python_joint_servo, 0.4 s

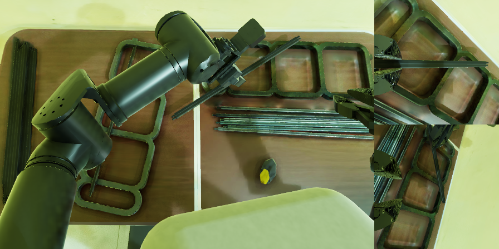R joints -4 -15 -9 -134 49 76 85, 450 -309 181, 64 31 -71, 43 -90 -1, 36. L joints -62 10 -66 -68 54 63 0, 550 -73 50, 30 -40 -87, -79 -61 1, 15. Camera 152 49 846, 29 2 -96, 7 -100 0
right.servo_j([-0.063, -0.270, -0.164, -2.331, 0.855, 1.326, 1.491])
right.gripper.move(0.036)
left.servo_j([-1.081, 0.168, -1.149, -1.187, 0.939, 1.104, -0.007])
left.gripper.move(0.015)

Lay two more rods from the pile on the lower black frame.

left.servo_j([-1.091, 0.167, -1.159, -1.177, 0.939, 1.095, -0.014])
left.gripper.move(0.000)
